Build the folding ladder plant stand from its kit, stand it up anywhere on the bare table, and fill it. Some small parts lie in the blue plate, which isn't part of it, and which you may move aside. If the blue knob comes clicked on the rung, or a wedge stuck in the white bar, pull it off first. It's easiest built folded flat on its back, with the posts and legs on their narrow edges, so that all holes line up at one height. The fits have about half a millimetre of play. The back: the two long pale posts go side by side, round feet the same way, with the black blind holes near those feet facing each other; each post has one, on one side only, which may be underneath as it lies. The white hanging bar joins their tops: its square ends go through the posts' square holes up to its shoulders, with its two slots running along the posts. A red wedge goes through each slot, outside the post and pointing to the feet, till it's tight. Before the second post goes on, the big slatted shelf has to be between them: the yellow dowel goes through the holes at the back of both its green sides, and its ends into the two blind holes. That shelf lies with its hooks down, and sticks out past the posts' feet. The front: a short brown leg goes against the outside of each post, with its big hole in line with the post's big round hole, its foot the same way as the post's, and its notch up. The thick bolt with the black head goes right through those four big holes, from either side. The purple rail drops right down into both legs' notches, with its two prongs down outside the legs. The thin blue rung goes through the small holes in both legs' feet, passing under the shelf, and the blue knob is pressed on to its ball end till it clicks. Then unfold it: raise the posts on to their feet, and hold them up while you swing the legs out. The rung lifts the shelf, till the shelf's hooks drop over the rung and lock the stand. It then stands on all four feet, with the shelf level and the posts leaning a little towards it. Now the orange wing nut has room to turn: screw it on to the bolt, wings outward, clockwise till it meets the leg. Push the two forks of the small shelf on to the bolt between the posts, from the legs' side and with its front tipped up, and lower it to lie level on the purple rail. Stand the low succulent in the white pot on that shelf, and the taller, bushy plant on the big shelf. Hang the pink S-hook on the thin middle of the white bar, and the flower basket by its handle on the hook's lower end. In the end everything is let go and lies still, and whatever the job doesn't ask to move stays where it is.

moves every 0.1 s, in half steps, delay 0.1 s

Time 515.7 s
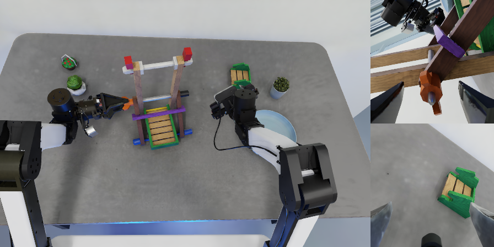C561 R558687389497547588583453528085 L473673368597500525491593535061

R544530532495526540500
R544532529495526537500
R539528525496524533500
R529522519497518526500
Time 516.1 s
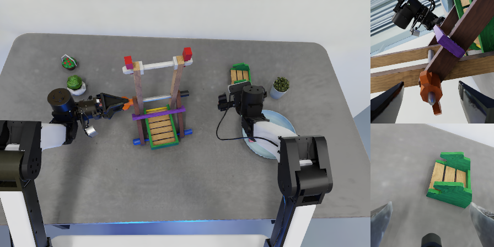C561 R567692395501549587595474514085 L473673368597500525491593535061

R521518515498514522500
R518516513497510519500
R517516511497510516500
R515514510497508513500
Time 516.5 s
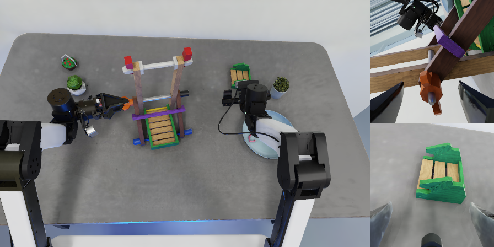C561 R571694398503550586599486505085 L473673368597500525491593535061

R512514507498506512500
R507510504498504509500
R506510505498504509500
R506508508498504509500
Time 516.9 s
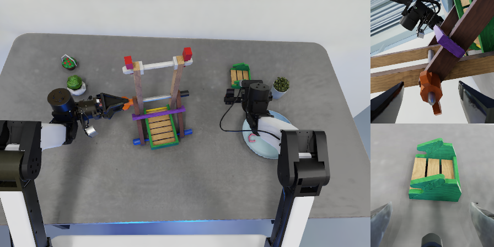C561 R573696400503551586600492501085 L473673368597500525491593535061

R510512506498506509500
R507512504498504506500
R504508501
R500504500
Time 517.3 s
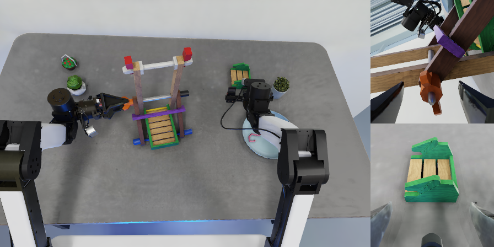C561 R575697401504552586600496498085 L473673368597500525491593535061

R500504500
R500504500
R500504500
R500504500
R500504500
R500504497
R500504497
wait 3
R500512513
R501522527
R500528534
R502526535
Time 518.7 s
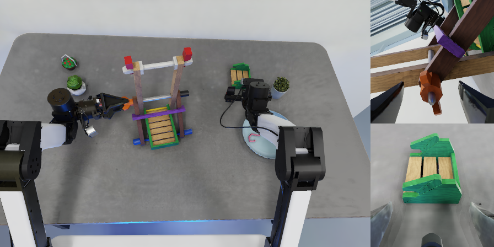C561 R575700404503552585600496498085 L473673368597500525491593535061

R501520533
R501516527
R500514521
R500512518
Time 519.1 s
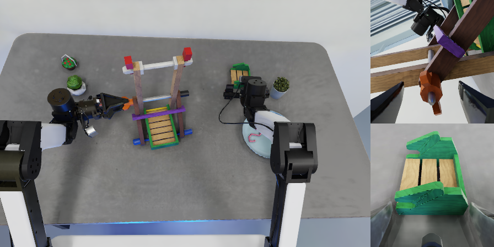C561 R575704410503552585600497498085 L473673368597500525491593535061

R499508510
R500504503
hold
hold
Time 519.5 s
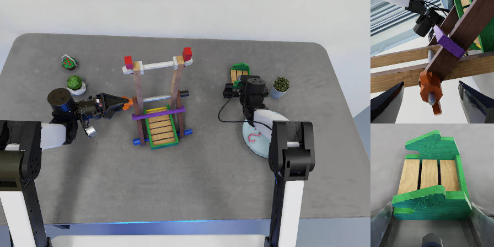C561 R575705411503552585600497498085 L473673368597500525491593535061

hold
R500502500500500500460
R500502500500500500460
R502500501500500500460
R500500500500500500460
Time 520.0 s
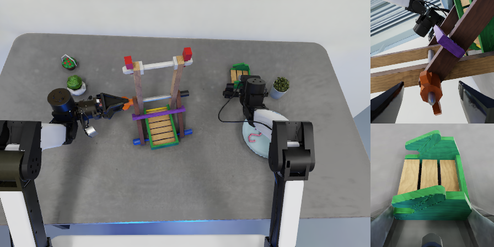C561 R575705412503552585600497498078 L473673368597500525491593535061

R500500500500500500460
R500484500
R500468500
R500452500
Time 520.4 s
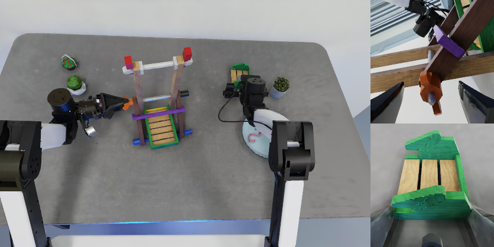C561 R575705411503553585600497498078 L473673368597500525491593535061

R500438503
R499448504
R500470503
R500486500
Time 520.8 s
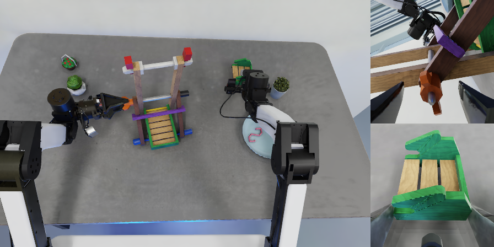C561 R575698411503553585600497498078 L473673368597500525491593535061

R500486503
R500486503
R500484503
R500484503
R500484503
R500484503
R500484503
R500484503
R500486503
R500492503
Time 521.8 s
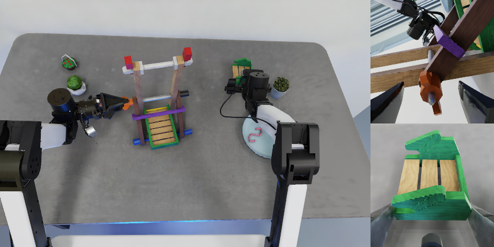C561 R575698411503553585600497498078 L473673368597500525491593535061

R499494502
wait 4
R495488481496502502490
R492476462491506505490
R483456436484510510490
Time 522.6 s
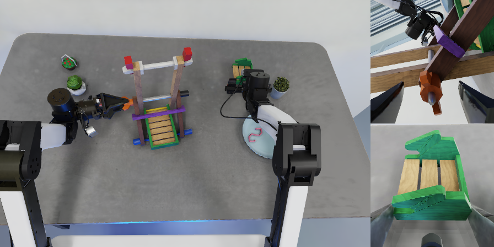C561 R575696409503554584600498498078 L473673368597500525491593535061

R481450416480512512490
R483456415480512512490
R487468422480512512490
R489476426479514509490
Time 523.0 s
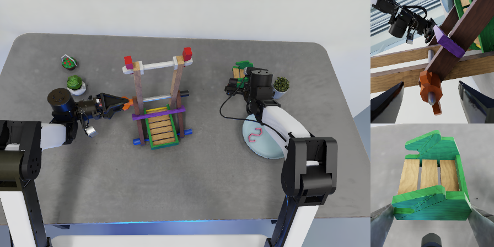C561 R571684396503562579600504493078 L473673368597500525491593535061

R494486451485510506490
R493486450485510506490
R490486437482510509490
R485478425479512509490
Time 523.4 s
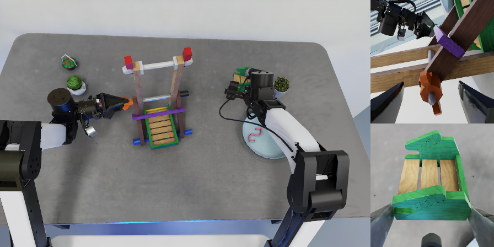C561 R568680386504569573599508486078 L473673368597500525491593535061

R490486450486510507490
R491494445484510507490
R489494436479512509490
R482484422477514509490
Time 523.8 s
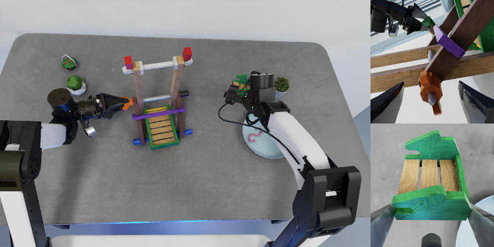C561 R565676376503575566597513481078 L473673368597500525491593535061

R488490446485510506490
R489496444484512507490
R486498436479514509490
R479496420475514511490
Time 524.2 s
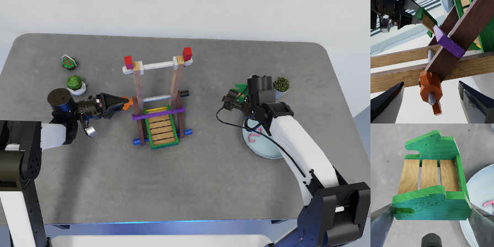C561 R561673363502582557595517472078 L473673368597500525491593535061

R487500444482510506490
R484502445481512507490
R476504435477514512490
R472500430476514514490
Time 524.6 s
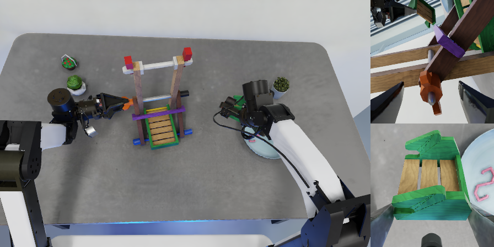C561 R558673354500588548592519465078 L473673368597500525491593535061

R468500432474516515490
R464502428472516515490
R469502437475514511490
R466502441474516512490
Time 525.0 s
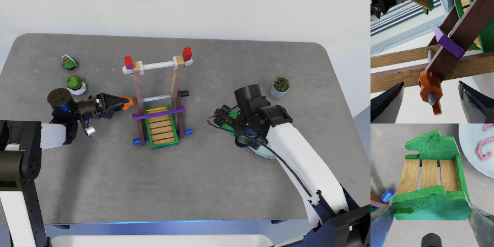C561 R551672343495594535587522455078 L473673368597500525491593535061

R459502440470518514490
R467502452475514511490
R463506454473516511490
R455508452467518514490
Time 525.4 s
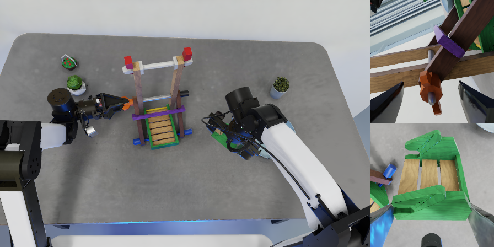C561 R544672334489597522580522445078 L473673368597500525491593535061

R437510450462520518490
R435510453461522519490
R434512460461522519490
R435514466461522519490
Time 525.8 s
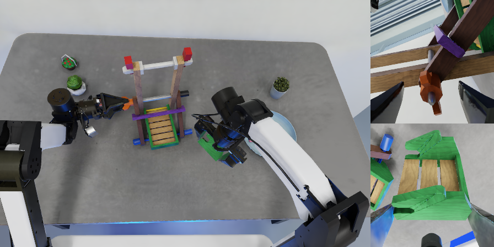C561 R532673328477597505571520432078 L473673368597500525491593535061

R431516473460522516490
R427516478460522516490
R424514481460520516490
R430512483462520518490
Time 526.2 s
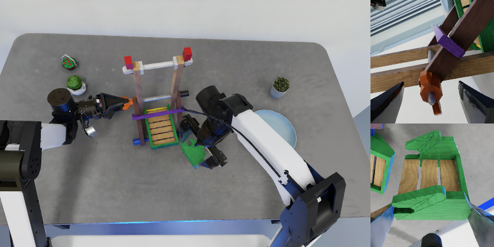C561 R518675326465593488560513421078 L473673368597500525491593535061

R456510487473514511490
R472520490479510506490
R480530493485508503490
R481534492485506503490
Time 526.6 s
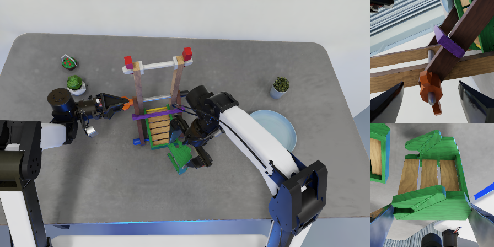C561 R509678325456587479552506415078 L473673368597500525491593535061

R488526490486504501490
R495522491490502499490
R501524490494500498490
R503526490494500498490
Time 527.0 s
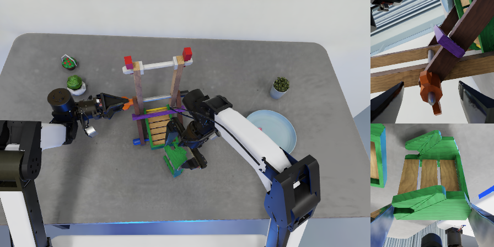C561 R507682325453585477550504414078 L473673368597500525491593535061

R504524493493500496490
R504518493494500498490
R505520491494500498490
R505520491494500498490
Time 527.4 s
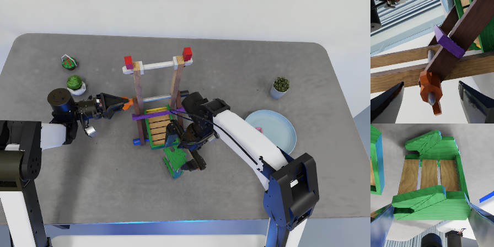C561 R507685325453585477550504414078 L473673368597500525491593535061

R504514493494500498490
R504510493494500498490
R505508491494500498490
R505508491493500496514
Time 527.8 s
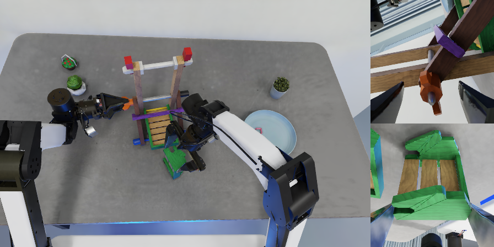C561 R507686325453585477550505414078 L473673368597500525491593535061

R505506491493500496506
R505506491493500496505
R506506490494500495500
R508508491494500495500
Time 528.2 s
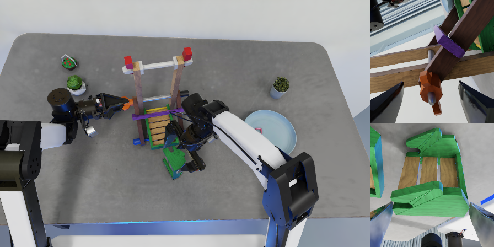C561 R506686325453585477550505414083 L473673368597500525491593535061

R508508491494500495500
R508508491494500495500
R508508491494500495500
R508508491494500495500
R506506492495500496500
R506506492
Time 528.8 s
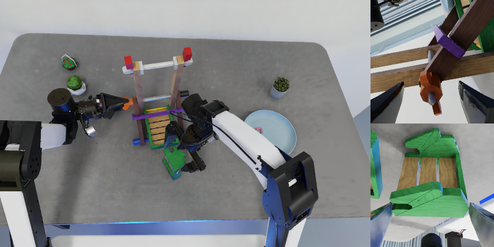C561 R507686324453585476550503414083 L473673368597500525491593535061

R504504495
R503504497
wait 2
R510484503
R519468508
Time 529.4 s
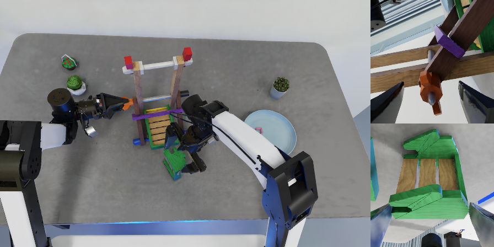C561 R507687324454585475550502414083 L473673368597500525491593535061

R527454512
R529450512
R530452504504496498467
R530458499507494498467
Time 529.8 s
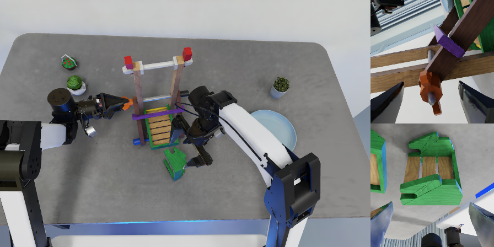C561 R511679326454585475550501413077 L473673368597500525491593535061

R530480483518486494479
R529498472528478492495
R524506468535474490500
R522508471537472490500
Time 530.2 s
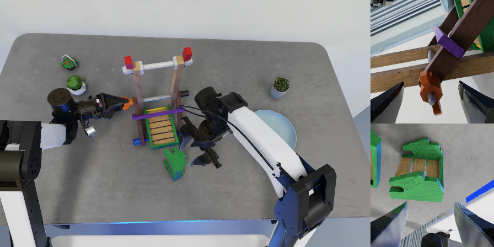C561 R516677322460589480558508419050 L473673368597500525491593535061

R522508474539472491500
R523508475539472491500
R521508478539472491500
R518508481539472491500
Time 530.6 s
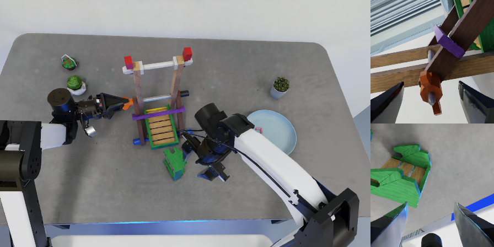C561 R521678315468595493572519433050 L473673368597500525491593535061

R514506483539472491500
R513506485539474491500
R510504488539474491500
R509504489540474492500
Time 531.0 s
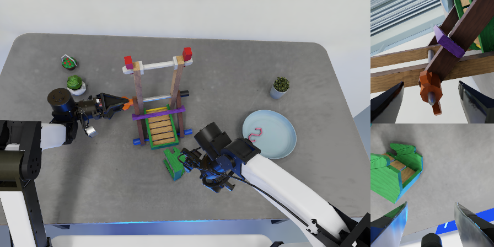C561 R524681309474596509583527452050 L473673368597500525491593535061

R505504494540472492500
R504502495540472492500
R500502500539472491500
R497500500540474492500
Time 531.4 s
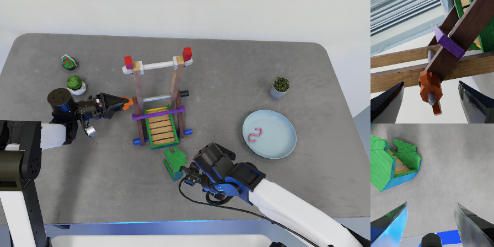C561 R525683305477594525592529473050 L473673368597500525491593535061

R495502503540474492500
R492500506540474492500
R487498510540474492500
R484496510540474492500
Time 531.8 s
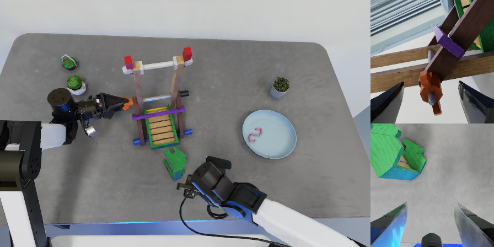C561 R524685303477588541596527496050 L473673368597500525491593535061

R483496511540474492500
R481496513539474494500
R479496516541472495500
R476494516541472495500
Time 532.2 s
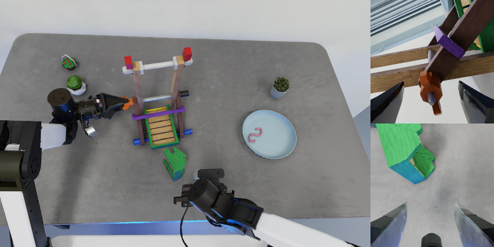C561 R522688303475580555597518518050 L473673368597500525491593535061

R473492517539474494500
R475490518535476495500
R480490515528482497500
R481490513525484498500
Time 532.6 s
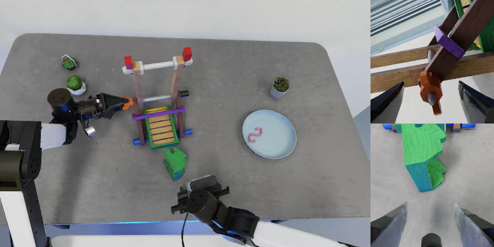C561 R519689304469569565593508536050 L473673368597500525491593535061

R480492512524486499500
R480492512524486499500
R483490511521488500500
R484488510518488500500
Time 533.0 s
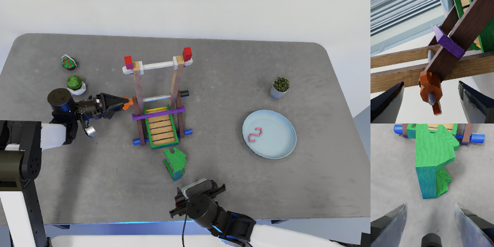C561 R517690305465562570589500545050 L473673368597500525491593535061

R489488507512494502500
R492488504507496504500
R495490503
R496492505
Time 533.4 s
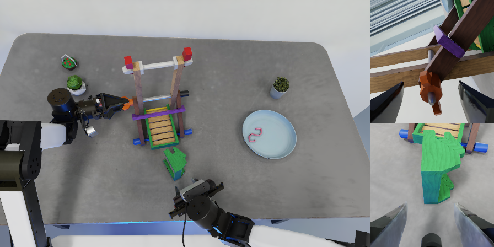C561 R516690306462558572587496549050 L473673368597500525491593535061

R495490503
R496492502
R496492502
R496492502
R495490503
R495490503
R495490503
R495490503
R495490503
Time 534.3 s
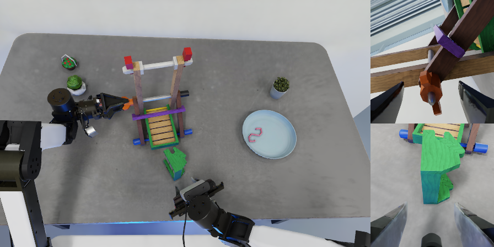C561 R516690306462558572587496549050 L473673368597500525491593535061

R496492502
R497494500
R497496500
R497496500
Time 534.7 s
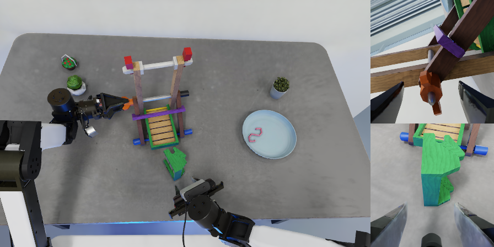C561 R515689306462557573587497549050 L473673368597500525491593535061

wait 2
R491508511 L481496495
R485518524 L464492490
R480526530 L448486488
R477524533 L448482485
R478520529 L449482480497502500488
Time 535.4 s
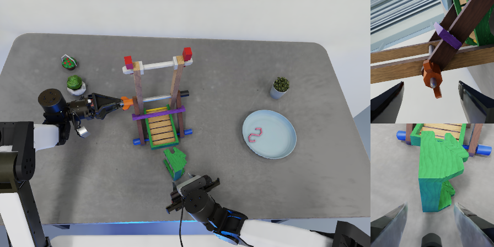C561 R513693311462558573588496548050 L466672367596500526490593534061

R482516524 L451484477494502501488
R485512518 L472484471481500497493
R489510517 L490486465468498494500
R492506509502498501494 L502486463460496492500
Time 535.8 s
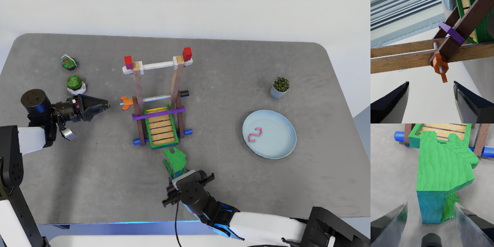C561 R510696315462557573587497548050 L458669362596501527491596528050

R496504502502498501494 L501486464455496491500
R498502499500498500460 L500486469454494493500
R500504497498500499460 L499486470454494493500
R500504497498500499469 L499486473452492491500
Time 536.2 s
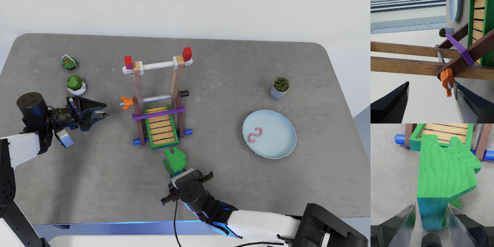C561 R510697316461556573587497549028 L459666356596504529495600502050

R501504498498500499477 L502488476452492491500
R501504498498500499477 L504486480454492493500
R501504498500500500477 L506486484454494493500
R501504498 L507486488452494491500
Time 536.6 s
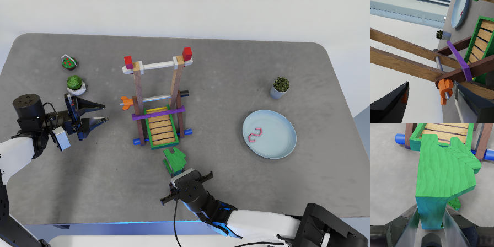C561 R510696316461556573587497549024 L459664351594509532500597475050

R501504498 L509486492452494491500
R501488498 L511482496454494493500
R501472498 L513482500454494493500
R501456498 L513482506454494493500
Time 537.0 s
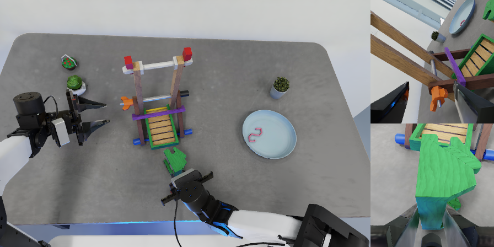C561 R510695316461556573587497549024 L461662349594513532505586449050

R500452497 L515482510454494493500
R501472498 L517480514454494493500
R503492500 L519480518455492491500
L520482522454492490500
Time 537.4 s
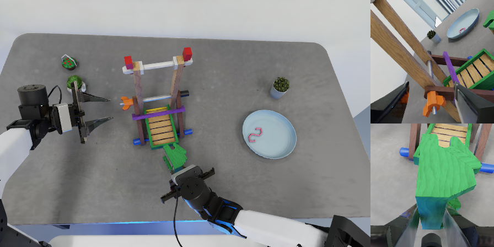C561 R509688316461556573587497549024 L464659351593518531511568427050

L521482525454492490500
L521480528455494491500
L519482527461494494500
L513488519470496496500
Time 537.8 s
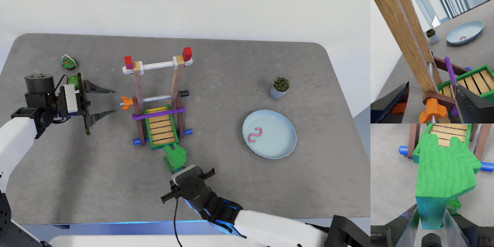C561 R510689316461556573587497549024 L468656356593522530517545412050

L510490516475496495500
L510490513480498496500
L510488513483498496500
L510488513484498497500
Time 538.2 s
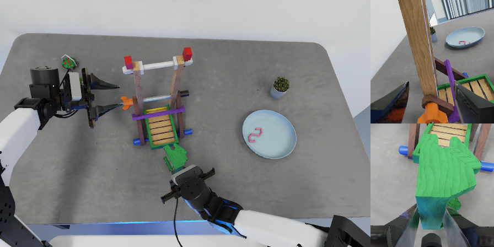C561 R510689316461556573587497549024 L470655359593525528520530407050

L507490511488498498500
L508490509488498498500
L508490509490498497500
L506490508491500498500
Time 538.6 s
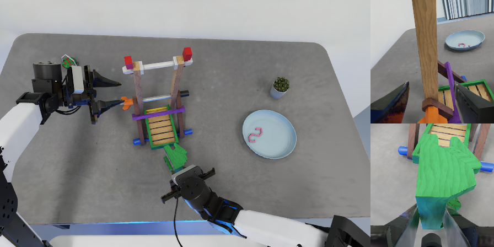C561 R510689316461556573587497549024 L471654361593526527522522405050

L503492505
L502494501
L502496501
L502494501
